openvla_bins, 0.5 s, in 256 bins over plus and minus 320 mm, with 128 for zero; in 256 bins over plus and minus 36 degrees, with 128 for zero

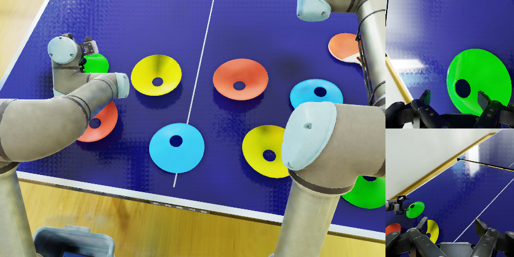R 122 -439 952, -63 -11 77, 72 -43 54, 88. L -431 -273 1215, -20 -16 97, 27 94 22, 87. Camera 1023, -3 -47 -88

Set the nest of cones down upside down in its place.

134 129 126 127 133 132 255 128 128 128 128 128 128 255
